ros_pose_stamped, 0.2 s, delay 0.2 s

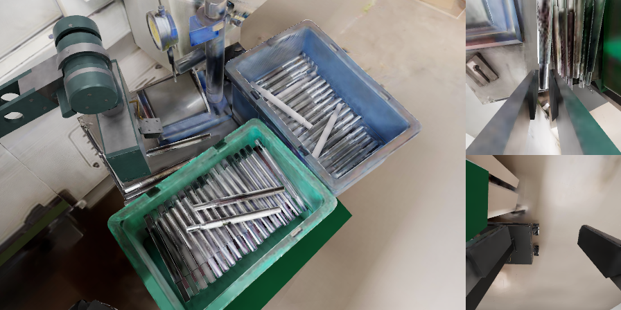R 426 -415 173, -1 1 -100, 3 -100 -1, 80. L 475 190 60, 0 -1 -100, -70 -72 0, 11. Camera 289 -81 668, 39 19 -90, 46 -89 1
right_pose: {position: {x: 0.4260, y: -0.4151, z: 0.1734}, orientation: {x: -1.000, y: -0.016, z: 0.003, w: 0.003}}
right_gripper: {position: 0.0800}
left_pose: {position: {x: 0.4748, y: 0.1903, z: 0.0603}, orientation: {x: 0.927, y: -0.375, z: 0.003, w: 0.003}}
left_gripper: {position: 0.0111}

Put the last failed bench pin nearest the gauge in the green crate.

right_pose: {position: {x: 0.4250, y: -0.4168, z: 0.1724}, orientation: {x: -1.000, y: -0.015, z: 0.003, w: 0.003}}
left_pose: {position: {x: 0.4724, y: 0.1795, z: 0.1864}, orientation: {x: 0.920, y: -0.385, z: 0.052, w: 0.046}}
left_gripper: {position: 0.0000}
